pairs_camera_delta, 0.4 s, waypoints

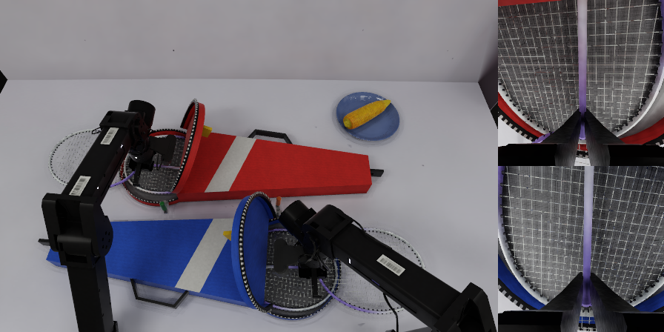R 141 238 837, 1 53 85, 3 -85 53, 8. L -282 -6 982, -10 33 94, -11 93 -34, 8. Camera 880, 0 -52 -85

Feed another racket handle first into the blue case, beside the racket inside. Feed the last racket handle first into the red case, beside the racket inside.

R: position x=-25 y=-1 z=+4 rotation rx=+0.5 ry=-0.3 rz=+1.8 grip=+22 | L: position x=+24 y=+1 z=+7 rotation rx=-0.3 ry=+1.4 rz=+0.2 grip=+22
